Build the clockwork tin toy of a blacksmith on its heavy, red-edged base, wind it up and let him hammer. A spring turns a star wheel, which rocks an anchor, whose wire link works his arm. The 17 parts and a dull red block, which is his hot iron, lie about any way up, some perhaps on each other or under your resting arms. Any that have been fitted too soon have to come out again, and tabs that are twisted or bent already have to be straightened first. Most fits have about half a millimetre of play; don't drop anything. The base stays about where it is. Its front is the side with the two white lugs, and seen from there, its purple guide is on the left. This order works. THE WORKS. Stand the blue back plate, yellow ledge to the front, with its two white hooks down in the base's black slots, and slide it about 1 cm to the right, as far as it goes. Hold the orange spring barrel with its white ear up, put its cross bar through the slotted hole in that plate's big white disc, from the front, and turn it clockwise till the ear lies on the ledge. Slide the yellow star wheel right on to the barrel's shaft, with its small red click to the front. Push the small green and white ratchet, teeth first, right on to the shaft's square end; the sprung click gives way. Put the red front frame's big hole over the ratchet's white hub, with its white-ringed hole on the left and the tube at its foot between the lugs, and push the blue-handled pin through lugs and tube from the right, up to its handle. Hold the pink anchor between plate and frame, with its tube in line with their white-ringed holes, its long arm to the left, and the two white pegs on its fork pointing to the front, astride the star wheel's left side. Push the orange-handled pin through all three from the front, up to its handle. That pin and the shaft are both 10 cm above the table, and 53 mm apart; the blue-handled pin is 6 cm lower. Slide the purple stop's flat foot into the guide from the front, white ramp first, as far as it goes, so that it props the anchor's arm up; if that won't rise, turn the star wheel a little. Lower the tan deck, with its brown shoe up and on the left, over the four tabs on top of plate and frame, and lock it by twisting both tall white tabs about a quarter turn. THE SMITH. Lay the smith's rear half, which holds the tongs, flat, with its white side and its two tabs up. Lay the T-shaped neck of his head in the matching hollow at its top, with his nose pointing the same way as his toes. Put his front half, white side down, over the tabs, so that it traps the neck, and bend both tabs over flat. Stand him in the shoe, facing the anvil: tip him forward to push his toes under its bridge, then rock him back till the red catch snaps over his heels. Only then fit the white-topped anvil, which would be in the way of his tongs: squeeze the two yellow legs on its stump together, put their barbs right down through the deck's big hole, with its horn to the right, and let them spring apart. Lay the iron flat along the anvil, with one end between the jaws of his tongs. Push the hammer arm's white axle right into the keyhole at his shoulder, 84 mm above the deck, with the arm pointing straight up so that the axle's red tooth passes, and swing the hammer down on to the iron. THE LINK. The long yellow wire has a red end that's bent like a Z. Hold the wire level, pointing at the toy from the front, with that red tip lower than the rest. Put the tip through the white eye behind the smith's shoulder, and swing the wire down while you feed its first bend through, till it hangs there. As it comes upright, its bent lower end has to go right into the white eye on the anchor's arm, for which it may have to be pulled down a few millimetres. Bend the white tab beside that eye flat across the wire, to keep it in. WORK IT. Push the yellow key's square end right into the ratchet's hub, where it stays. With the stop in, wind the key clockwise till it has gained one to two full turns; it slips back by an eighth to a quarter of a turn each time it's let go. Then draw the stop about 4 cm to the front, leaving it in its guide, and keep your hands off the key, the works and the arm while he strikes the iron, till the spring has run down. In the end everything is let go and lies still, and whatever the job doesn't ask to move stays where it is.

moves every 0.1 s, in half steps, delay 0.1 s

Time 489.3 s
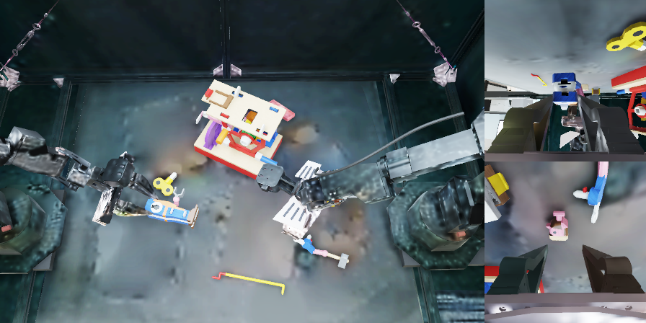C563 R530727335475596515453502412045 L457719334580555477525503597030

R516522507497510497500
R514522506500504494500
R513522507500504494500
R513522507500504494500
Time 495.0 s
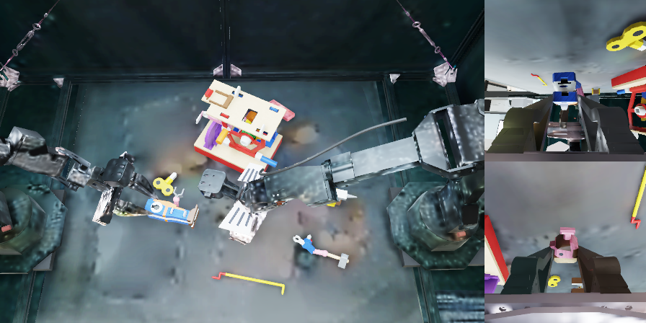C563 R498724331465593512467500406028 L457719335580555477525503597030

R434500473501486510490
R444506477503488509490
R451506478503490509490
R463498483501492507490
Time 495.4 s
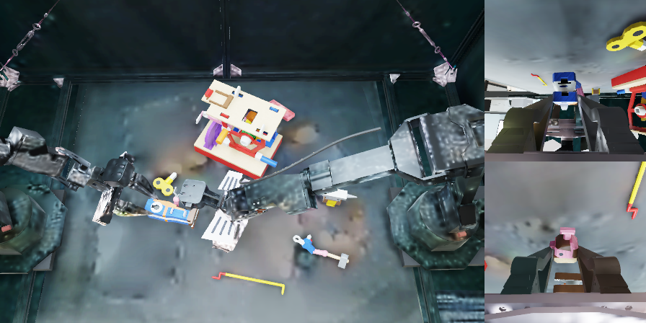C563 R489727328462592511473501404028 L457719335580555477525503597030

R475500486501494507490
R483502489500496506490
R486502489500496506490
R490502490500498506490
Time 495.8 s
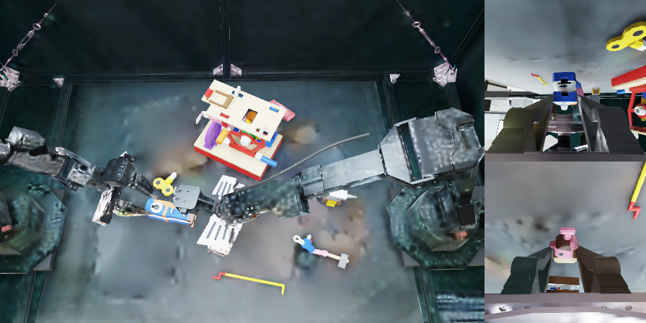C563 R487730327461592511475501403028 L457719335580555477525503597030

R493504490
R496508490
R499510490
R499504490
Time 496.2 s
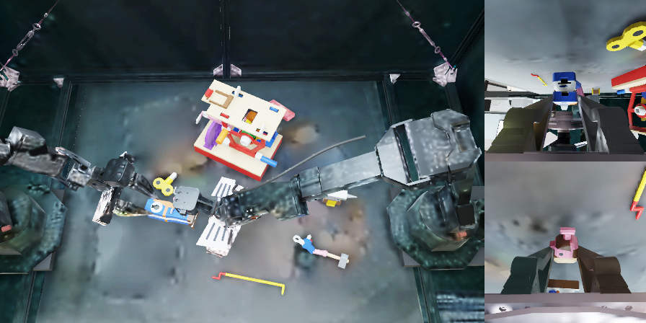C563 R486732327460591511475501403028 L457719335580555477525503597030

R499500490
R499496490
R497496491
R499494490
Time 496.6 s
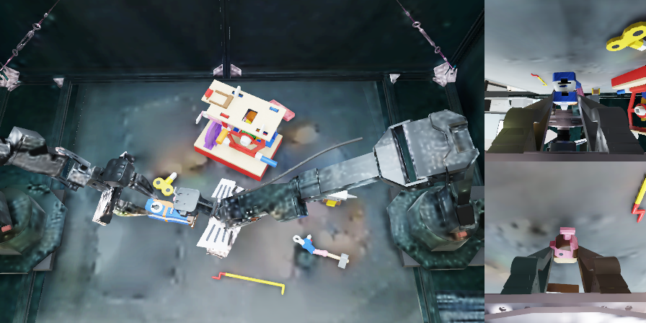C563 R486733327460591511475501403028 L457719335580555477525503597030

R497492491
R499494493
R499494496
R499494499
R500494500
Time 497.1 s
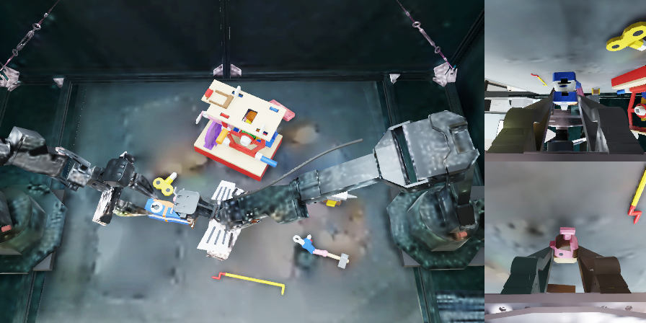C563 R486733326460591511476501403028 L457719335580555477525503597030

R500494500
R500494500
R499494501
R499496501
R499496499
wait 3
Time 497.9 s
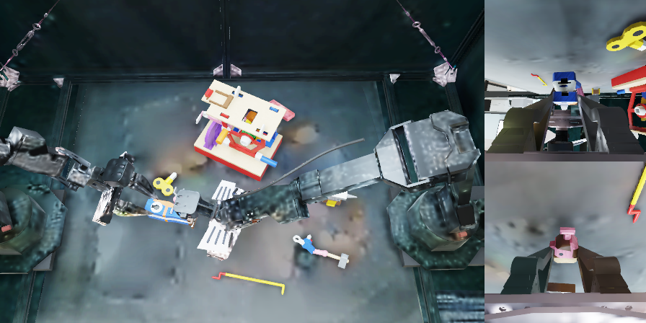C563 R486733326459591511476500403028 L457719335580555477525503597030

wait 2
R520478500
R541458502
R548462498503486494490 L500508500
R545478492506474492490 L500518500
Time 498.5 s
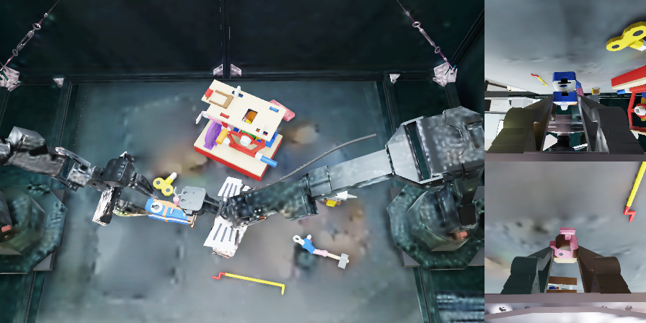C563 R489728326459591510477501403028 L457719335580555477525503597030

R543496489507466487490 L499524499500496500490
R538502488507464484490 L497526497499494501490
R535504485507462484490 L497526491499486501490
R534504483506462486490 L497528489499480501490
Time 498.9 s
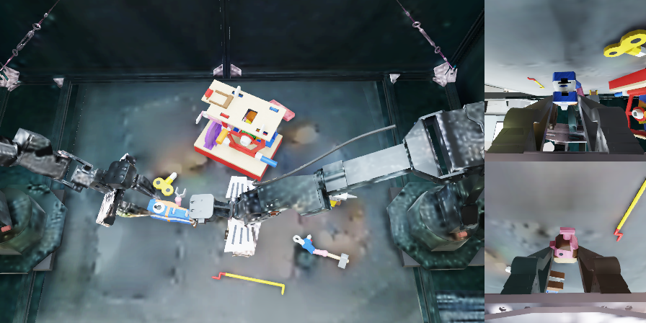C563 R496726325463593507499506400028 L458722335581555481522502597030

R533504485504462487490 L497528486497474503490
R534504483504462487490 L497530486497468503490
R534504483502460487490 L499526487497462503490
R534504483502460487490 L499524487496458501490
